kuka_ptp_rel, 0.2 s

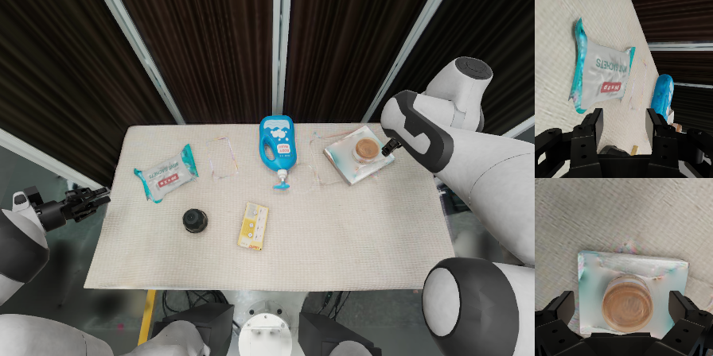R joints -3 21 -6 -106 3 129 84, 635 -341 188, 2 0 -100, -66 75 -1, 85. L joints 20 23 41 -131 -73 96 17, 393 530 146, 64 -61 -47, 34 -33 88, 40. Camera 205 12 908, 37 4 -93, 10 -99 0

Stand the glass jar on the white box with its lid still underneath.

R: PTP_REL {A1 -0.04, A2 0.16, A3 0.03, A4 0.04, A5 0.16, A6 0.17, A7 0.11}
R: GRIP(85.0)
L: GRIP(40.1)
